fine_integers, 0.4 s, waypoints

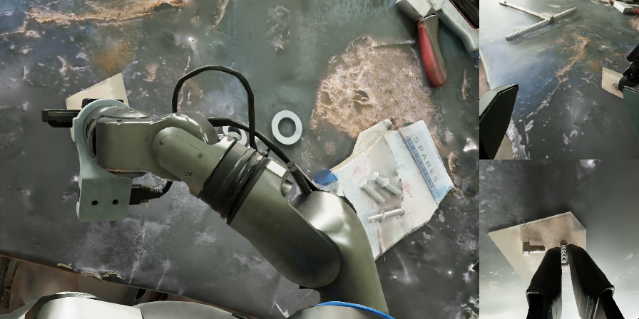R 205 172 17, 18 8 -98, -35 94 1, 6. L 162 341 136, 83 -48 -28, -49 -87 4, 82. Camera 72 245 705, 21 -34 -92, 27 -88 39
20466,17159,1666,-5173,29079,671,635,16187,34088,13579,22069,-5479,16378,8165

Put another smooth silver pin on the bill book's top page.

20551,16730,2763,-5614,29039,690,1925,16186,34082,13583,22044,-5495,16381,8180
